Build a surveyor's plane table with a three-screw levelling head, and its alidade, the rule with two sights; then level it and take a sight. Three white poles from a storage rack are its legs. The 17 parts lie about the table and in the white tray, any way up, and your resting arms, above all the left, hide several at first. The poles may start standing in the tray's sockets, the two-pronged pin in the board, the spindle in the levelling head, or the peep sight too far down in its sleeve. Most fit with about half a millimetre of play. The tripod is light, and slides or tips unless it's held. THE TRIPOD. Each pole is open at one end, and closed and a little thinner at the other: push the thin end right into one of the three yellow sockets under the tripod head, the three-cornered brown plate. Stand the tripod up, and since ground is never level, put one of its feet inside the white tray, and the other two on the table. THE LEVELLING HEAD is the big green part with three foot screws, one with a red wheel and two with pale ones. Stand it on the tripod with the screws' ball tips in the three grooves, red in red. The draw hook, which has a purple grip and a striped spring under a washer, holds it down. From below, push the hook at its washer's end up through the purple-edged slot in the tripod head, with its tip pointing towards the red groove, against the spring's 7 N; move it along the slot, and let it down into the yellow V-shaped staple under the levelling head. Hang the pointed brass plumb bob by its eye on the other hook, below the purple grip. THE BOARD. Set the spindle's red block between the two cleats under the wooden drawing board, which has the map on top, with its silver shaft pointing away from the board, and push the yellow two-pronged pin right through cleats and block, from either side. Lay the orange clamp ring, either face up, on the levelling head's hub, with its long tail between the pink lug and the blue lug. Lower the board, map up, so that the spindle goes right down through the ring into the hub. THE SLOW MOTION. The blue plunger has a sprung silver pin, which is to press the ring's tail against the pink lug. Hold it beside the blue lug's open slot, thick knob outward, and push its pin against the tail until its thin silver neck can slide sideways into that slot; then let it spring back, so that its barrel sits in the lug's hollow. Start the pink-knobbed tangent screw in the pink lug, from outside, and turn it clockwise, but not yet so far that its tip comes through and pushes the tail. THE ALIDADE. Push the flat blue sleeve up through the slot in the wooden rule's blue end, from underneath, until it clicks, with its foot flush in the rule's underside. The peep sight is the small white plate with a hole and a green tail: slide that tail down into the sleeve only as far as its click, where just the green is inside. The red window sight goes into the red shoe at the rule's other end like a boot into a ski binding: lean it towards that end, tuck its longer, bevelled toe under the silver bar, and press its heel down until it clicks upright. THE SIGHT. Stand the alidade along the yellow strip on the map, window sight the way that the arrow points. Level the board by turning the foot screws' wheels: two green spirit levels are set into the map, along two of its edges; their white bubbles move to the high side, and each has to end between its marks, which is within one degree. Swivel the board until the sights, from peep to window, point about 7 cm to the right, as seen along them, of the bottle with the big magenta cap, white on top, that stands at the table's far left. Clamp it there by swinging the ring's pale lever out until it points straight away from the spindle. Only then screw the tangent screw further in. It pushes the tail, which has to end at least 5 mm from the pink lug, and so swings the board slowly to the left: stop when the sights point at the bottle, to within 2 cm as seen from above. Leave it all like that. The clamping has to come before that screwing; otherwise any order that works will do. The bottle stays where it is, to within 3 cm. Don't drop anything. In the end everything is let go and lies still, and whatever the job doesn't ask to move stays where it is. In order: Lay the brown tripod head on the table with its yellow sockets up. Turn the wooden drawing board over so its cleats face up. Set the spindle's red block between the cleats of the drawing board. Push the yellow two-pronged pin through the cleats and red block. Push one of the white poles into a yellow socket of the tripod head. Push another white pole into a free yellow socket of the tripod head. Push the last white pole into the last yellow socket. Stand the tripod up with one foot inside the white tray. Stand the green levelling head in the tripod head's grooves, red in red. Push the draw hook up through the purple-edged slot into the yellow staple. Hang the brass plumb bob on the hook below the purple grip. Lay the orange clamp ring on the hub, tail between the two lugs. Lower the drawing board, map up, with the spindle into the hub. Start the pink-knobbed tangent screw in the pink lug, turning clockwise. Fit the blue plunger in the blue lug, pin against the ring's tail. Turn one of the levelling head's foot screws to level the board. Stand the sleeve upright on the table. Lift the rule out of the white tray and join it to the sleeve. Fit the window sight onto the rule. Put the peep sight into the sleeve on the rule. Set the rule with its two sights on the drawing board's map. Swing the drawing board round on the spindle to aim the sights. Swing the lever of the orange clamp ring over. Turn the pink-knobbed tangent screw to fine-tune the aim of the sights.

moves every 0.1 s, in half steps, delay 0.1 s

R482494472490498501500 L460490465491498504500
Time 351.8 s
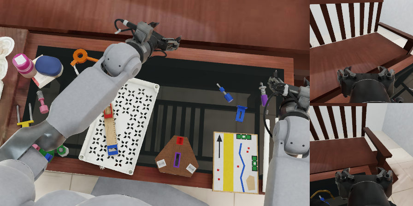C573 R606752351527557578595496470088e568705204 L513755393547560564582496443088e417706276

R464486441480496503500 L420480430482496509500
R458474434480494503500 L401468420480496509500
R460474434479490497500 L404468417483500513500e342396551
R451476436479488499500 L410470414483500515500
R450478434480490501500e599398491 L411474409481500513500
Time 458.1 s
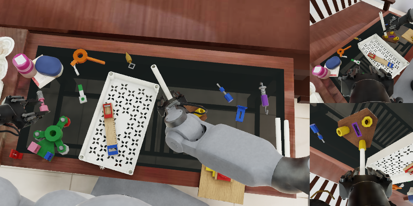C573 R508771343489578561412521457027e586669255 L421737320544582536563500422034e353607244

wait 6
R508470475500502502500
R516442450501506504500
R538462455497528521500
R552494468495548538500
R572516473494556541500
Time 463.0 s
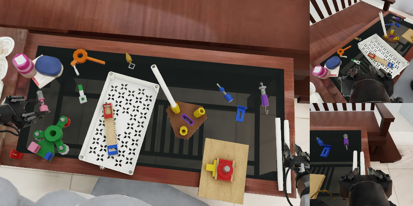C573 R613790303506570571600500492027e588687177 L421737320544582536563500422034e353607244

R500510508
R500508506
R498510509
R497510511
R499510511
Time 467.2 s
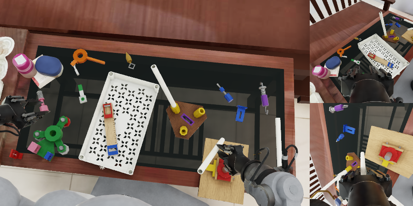C573 R543768297465580549499552415016e568698171 L421737320544582536563500422034e353607244

R378482531487514520490
R400486528491510515490
R422490524494506510490
R457508519497502505490
R482524519
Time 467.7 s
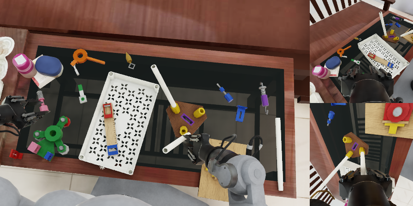C573 R518766304459579546483543411015e555707179 L421737320544582536563500422034e353607244

R500522508
R497506503
hold
hold
hold
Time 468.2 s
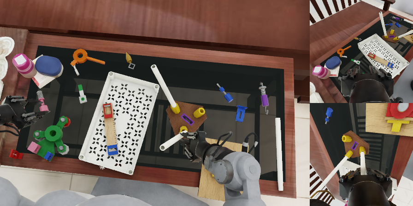C573 R517769305459579545483542411015e554708181 L421737320544582536563500422034e353607244

hold
R499504502
R497510503
R497512503
R499508502
R499504502
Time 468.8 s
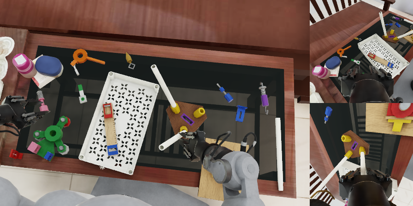C573 R517770306458579545483543411016e554708182 L421737320544582536563500422034e353607244

R496502501
R494502501e511498501
R494502501e513496501
R498502500
R496502501
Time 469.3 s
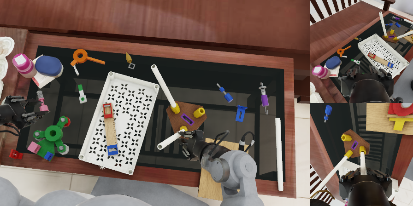C573 R516771307459579546484543411016e555708183 L421737320544582536563500422034e353607244

R498504500
R498504500
R502504500501500504490
R504502499501498506490
R512502497501496510490e523494500
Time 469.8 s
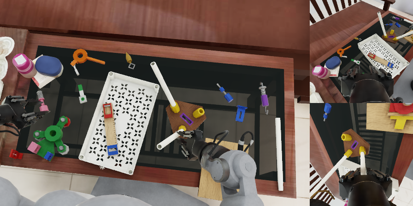C573 R515771307457578546484543411016e555708183 L421737320544582536563500422034e353607244

R516502498502494516490e525492502
R522504498502494516490
R522506496502494516490
R522506496502492516490
R522506498502494516490
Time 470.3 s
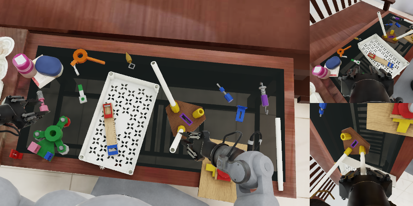C573 R517771306442569544484543411016e559707184 L421737320544582536563500422034e353607244

R519508501501496510490
R515510500
R508506500e488504503
R506502499e487504499
hold
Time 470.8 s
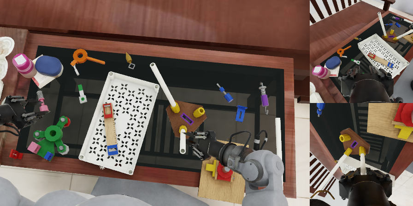C573 R520772307437565543484543411016e561707186 L421737320544582536563500422034e353607244

R503502497
R503502497
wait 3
R500506502
R501514506
R500518508
R500518508499502496490
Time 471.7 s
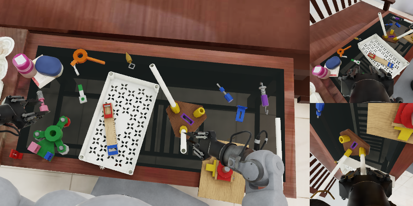C573 R520773307437565543483543411016e560707187 L421737320544582536563500422034e353607244

R500516506499502494490
R497512505499502496490
R495508505499504494490
R495506503498504492490
R494506501500504492490
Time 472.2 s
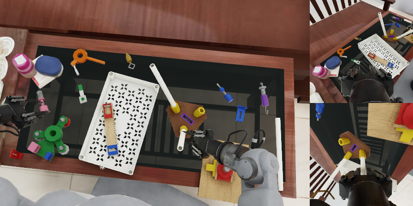C573 R520776309441568544483543411016e558708188 L421737320544582536563500422034e353607244

R494504501498504492490
R495502497498500500490
R499500494501496506490
R505502497502496508490
R509504502502496508490
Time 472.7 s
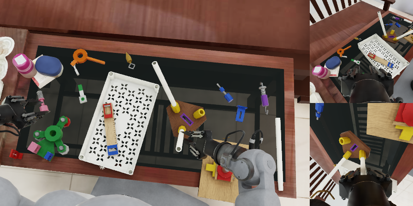C573 R519776308441568544483543411016e558708187 L421737320544582536563500422034e353607244

R509506504501496506490
R511506501500498506490
R513506501500498508490
R513506501500496508490
R509508502500502498490
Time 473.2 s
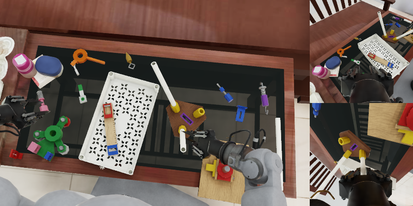C573 R520776308434562543483543411016e560708190 L421737320544582536563500422034e353607244

R505510503497506488490
R500506498498504490490
R501504498
R503504497
R503506497
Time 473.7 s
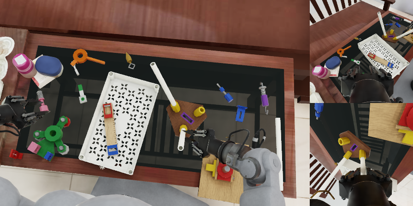C573 R520776309437564544483543412016e559708189 L421737320544582536563500422034e353607244

R500500500
hold
hold
hold
hold
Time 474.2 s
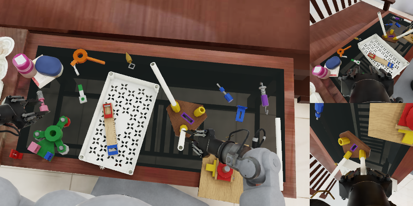C573 R520776309438565544483543411016e559708189 L421737320544582536563500422034e353607244

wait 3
R500500500500500502514
R500500500500500502514
R500500500500500502511
R499496502
hold
hold
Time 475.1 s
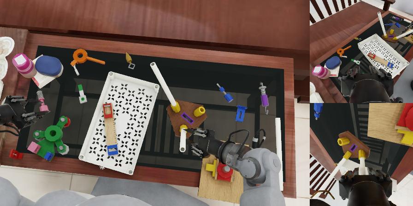C573 R520777309437565543483543411028e560707189 L421737320544582536563500422034e353607244

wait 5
R527476483503498497500
R553452466505496495500
R558468470517478479500
R542492485530458465500
R535506491533452460500
R537508492534454462500e591450508
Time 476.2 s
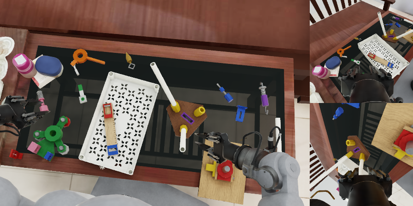C573 R532772304441569541510558419028e570701185 L421737320544582536563500422034e353607244

R537508491530452463500e642408523
R541512481527448460500
R537510484527446462500
R533510483528446464500e582414545
R540512488526446464500
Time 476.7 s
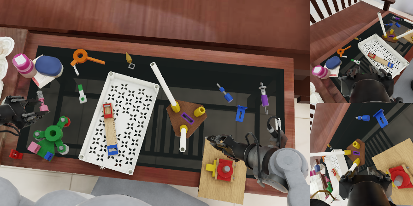C573 R543774302448577537562564455028e597682192 L421737320544582536563500422034e353607244

R538510486525446467500
R538510488525446467500
R542512487523446467500
R537510491521444470500e527452534
R541510490521442470500e528446538
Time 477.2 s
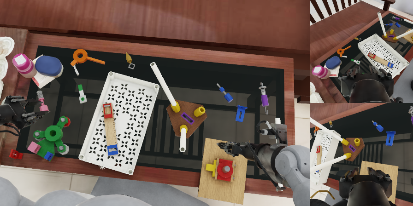C573 R553776299455584531589544510028e607669200 L421737320544582536563500422034e353607244

R545510489521442470500
R542510487519442470500
R540510488517440471500
R541508490518440473500
R543510489516440473500
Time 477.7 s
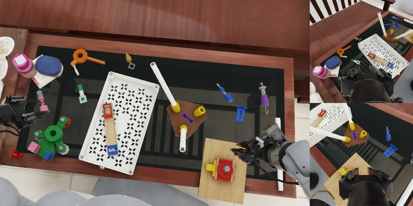C573 R564778297464590526576513564028e612659207 L421737320544582536563500422034e353607244

R542510487514440474500
R541508490512438476500
R536510489511436477500
R541510490511438477500
R538510488509438477500
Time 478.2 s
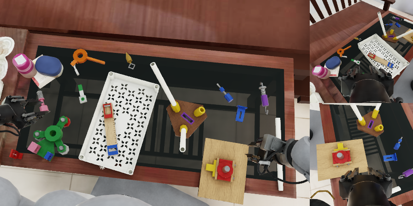C573 R576780295472594519527489596028e613653213 L421737320544582536563500422034e353607244

R540510488507436478500
R538510488507434480500
R542510487505434480500
R540510488503436481500
R539508492504436483500
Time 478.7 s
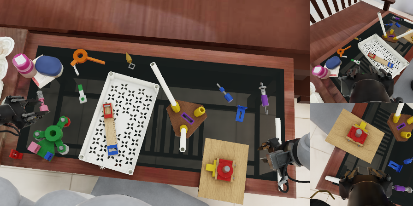C573 R586782293482598512464483592028e614648218 L421737320544582536563500422034e353607244

R539510490502434483500
R540510488500434484500
R539510490498434486500e496496517
R543510489497434486500e497494519
R541510490497436486500
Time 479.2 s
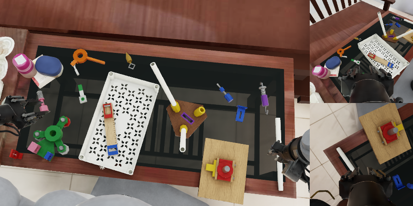C573 R596784291492600505415491551028e613646223 L421737320544582536563500422034e353607244

R532508490495446489500
R526506489496458493500
R521504493497466495500e493472537
R520506491495470495500e491470544
R515502496497482495500
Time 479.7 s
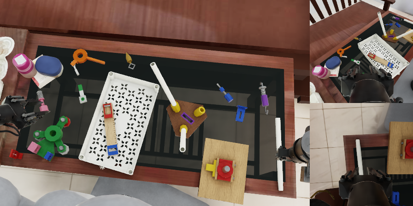C573 R603786289498600500401498511028e612642230 L421737320544582536563500422034e353607244

R509502494
R500502494
R499502494
R499502494
R499502496
hold
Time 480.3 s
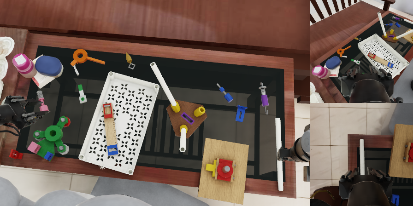C573 R605786289500600499400500506028e611641233 L421737320544582536563500422034e353607244

hold
R501514498
R501524498
R501526498
R502522500e489500528
R502512500e489490530
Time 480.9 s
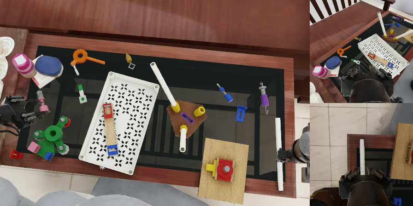C573 R604790289500600499400500507028e610643234 L421737320544582536563500422034e353607244

R504508501
R505510503
R500516500
R500516500e489502521
R500512500e489498523
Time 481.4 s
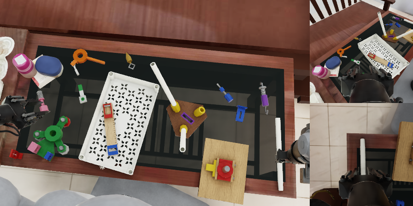C573 R605794288500600499400500507028e609643238 L421737320544582536563500422034e353607244

R503504503
hold
hold
hold
R500500500500498500472
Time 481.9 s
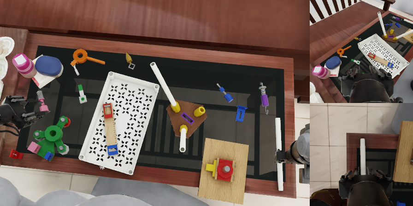C573 R605795289500600499400500506028e607642241 L421737320544582536563500422034e353607244

R500500500500498500472
R500500502500500500483
R499500502500500500487
R498500500500500502487
R498500500500500502487
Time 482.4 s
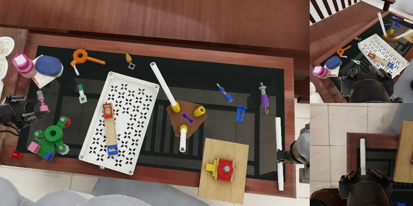C573 R605795289500600499400500506014e608642241 L421737320544582536563500422034e353607244

hold
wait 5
R497460503502502500490
R492422508506502499490
R455422549527508499490
R413444578544514501490
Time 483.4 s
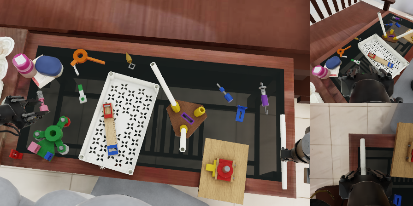C573 R605785292502600505400501509014e610637237 L421737320544582536563500422034e353607244

R390456578549516506490
R392458579551516507490
R398462576550516508490
R398462578550516508490
R399460580550514510490
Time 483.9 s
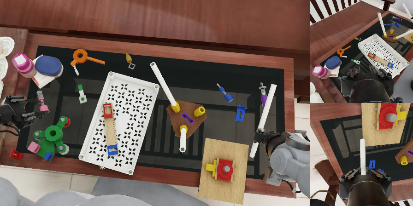C573 R583773315504586551403491523014e613640229 L421737320544582536563500422034e353607244

R396462578551512512490
R404464578549512512490
R408466575547510513490
R428472566540508510490e462588506
R443482550531508509490e465586491
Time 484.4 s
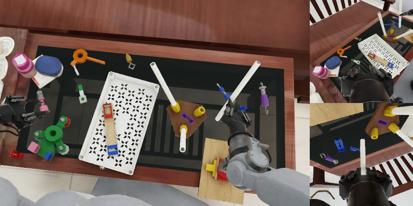C573 R558761337504554584408469524014e606656234 L421737320544582536563500422034e353607244

R467508525518508506490
R471528509507502502490
R492520502e488530485
R498504500e497518482
R504500499
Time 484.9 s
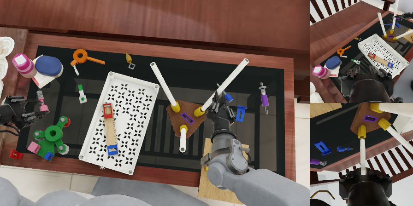C573 R551763341505544590410464523014e600670233 L421737320544582536563500422034e353607244

hold
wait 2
R495506497
R492510494
R493510496e493526473
R498510499e493532465
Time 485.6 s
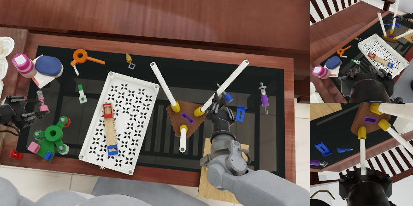C573 R550763341505544590410464523014e599672232 L421737320544582536563500422034e353607244

R504508499
R503504503
R501504506e494522475
R500502506e492528467
R504504501
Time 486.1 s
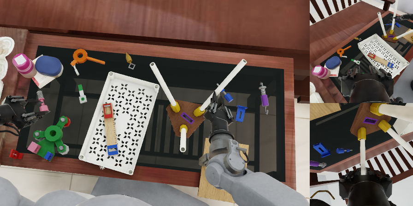C573 R550765342505544590410464523014e598677226 L421737320544582536563500422034e353607244

R503502503
R500502502
R498504500e489524472
R497504497502502500490e484532463
R501506489504504501490
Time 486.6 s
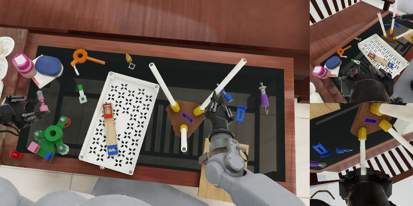C573 R549765342506543590410464523014e596681221 L421737320544582536563500422034e353607244

R501502487512504497490
R498498486515506496490
R495504479515508496490e466544457
R495504481515506496490e460548450
R500508484508506500490
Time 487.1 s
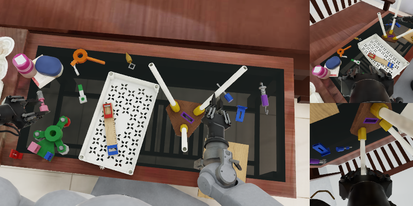C573 R549764339511531594410464522014e591689214 L421737320544582536563500422034e353607244

R501504487508506498490
R499498488514506497490e465532468
R497504488510504498490e463534460
R501510489
R501506496504502499490
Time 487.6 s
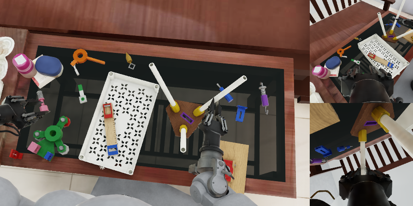C573 R548764336516523596410463523014e583696207 L421737320544582536563500422034e353607244

R499502496e481514482
R500504498e488508486
hold
hold
hold
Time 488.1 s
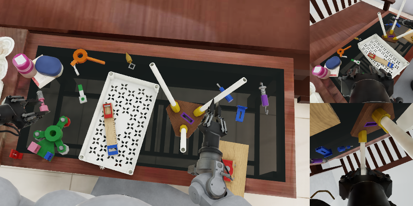C573 R548765335516521596410463523014e580698204 L421737320544582536563500422034e353607244

R498506500
R496514499
R493518498496500501490e476516477
R493520498e472520470
R495520495494498501490
R493520498492496502490
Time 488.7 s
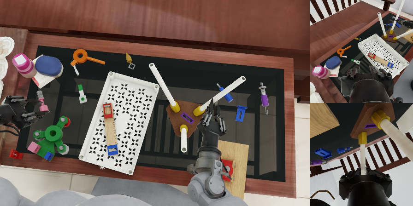C573 R548767336516522596410463523014e577700201 L421737320544582536563500422034e353607244

R496512501492498502490e484508479
R499508502492498502490e481510474
R500510500492498502490
R498510500492496502490
R497510497498500500490
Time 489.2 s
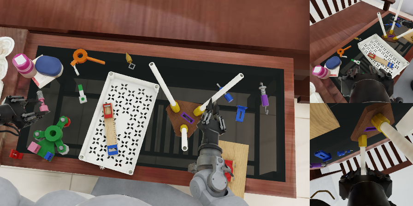C573 R547768337513527595410463523014e574702198 L421737320544582536563500422034e353607244

R496508491504502499490e472514480
R495508487506502499490e462520473
R496510485506504499490
R497510486506504499490
R495512487506504499490
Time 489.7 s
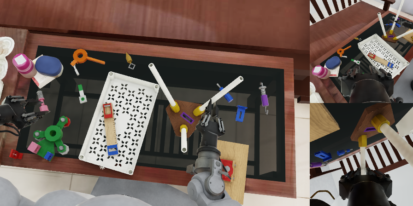C573 R547768336516522596410463523014e569704195 L421737320544582536563500422034e353607244

R495510487506504499490e457518478
R494512485505502497490e450518474
R498516492496500501490
R500518502488496503490
R498514500490496502490
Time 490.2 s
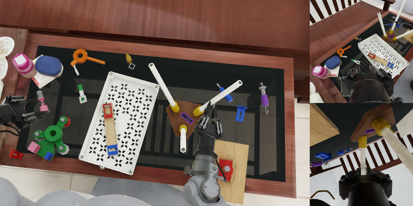C573 R546769335517519597410463523014e562707192 L421737320544582536563500422034e353607244

R499508496e491502490
R499508496e487504491
R499510494
R500500500500500500490
hold
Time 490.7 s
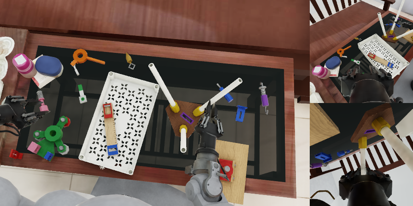C573 R546769335516521596410463523014e562707191 L421737320544582536563500422034e353607244

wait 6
R500500500500500500514
R500500500500500500514
R500500500500500500511
hold
hold
hold
